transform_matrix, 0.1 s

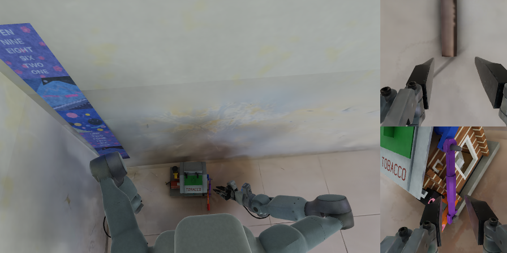R 311 -124 129, 42 66 -62, 53 -74 -42, 27. L 295 372 58, 17 18 -97, 76 -65 1, 43. Camera 64 36 1572, 41 -3 -91, -8 -100 -1
right matrix: 0.734 0.533 0.422 0.311 0.154 -0.735 0.660 -0.124 0.662 -0.419 -0.622 0.129; gripper: 0.027
left matrix: 0.632 0.756 0.172 0.295 0.733 -0.655 0.183 0.372 0.251 0.010 -0.968 0.058; gripper: 0.043

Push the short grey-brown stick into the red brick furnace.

right matrix: 0.734 0.533 0.421 0.311 0.154 -0.735 0.660 -0.124 0.662 -0.419 -0.622 0.129
left matrix: 0.627 0.760 0.169 0.291 0.737 -0.650 0.186 0.372 0.251 0.008 -0.968 0.057
